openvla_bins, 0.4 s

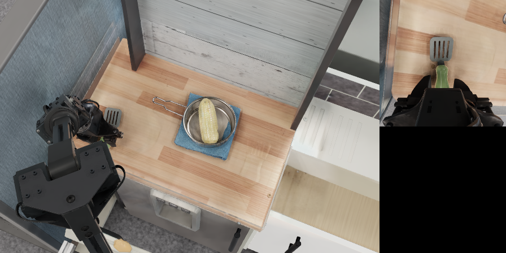R -160 22 895, 25 31 92, 96 7 -28, 35. Camera 850, 0 -40 -92

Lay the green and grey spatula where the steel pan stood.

128 117 100 127 128 129 253
